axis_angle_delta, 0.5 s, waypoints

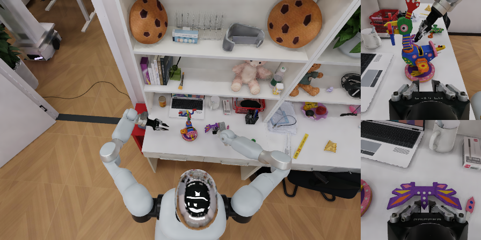R 624 -219 48, 60 11 -79, 21 -98 2, 16. L 585 153 141, -1 -83 -55, -100 1 1, 28. Camera -86 42 1442, 49 1 -87, 0 -100 -1

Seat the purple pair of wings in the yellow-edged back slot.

right position: -4.6 3.7 7.7; rotation: -0.10 -0.55 0.83 34.1; gripper: 0.0
left position: 0.0 0.0 0.0; rotation: -0.80 -0.60 0.08 0.1; gripper: 2.8
